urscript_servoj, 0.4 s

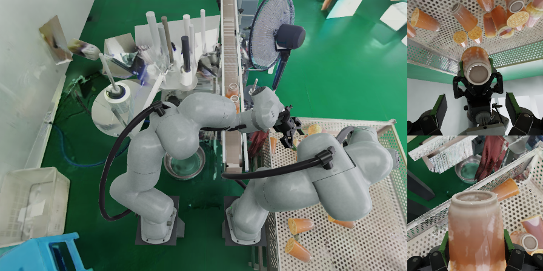R joints -119 10 49 -134 23 113 -138, 238 -552 140, 31 54 -78, 83 -55 -5, 72. L joints -26 30 -37 -102 -47 142 -79, 285 -467 236, -38 -66 -65, 85 -52 3, 87. Camera -162 -27 1178, 45 1 -89, 1 -100 -1
servoj([-2.0698, 0.1736, 0.8614, -2.3396, 0.4042, 1.9802, -2.4029]) # right
rq_move(46) # right
servoj([-0.4624, 0.5164, -0.6377, -1.7873, -0.8163, 2.4838, -1.3775]) # left
rq_move(1) # left

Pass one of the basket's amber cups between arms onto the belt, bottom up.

servoj([-2.0783, 0.0999, 0.8954, -2.3378, 0.4858, 1.9168, -2.4756]) # right
rq_move(140) # right
servoj([-0.5048, 0.5690, -0.6157, -1.7159, -0.7836, 2.4804, -1.4350]) # left
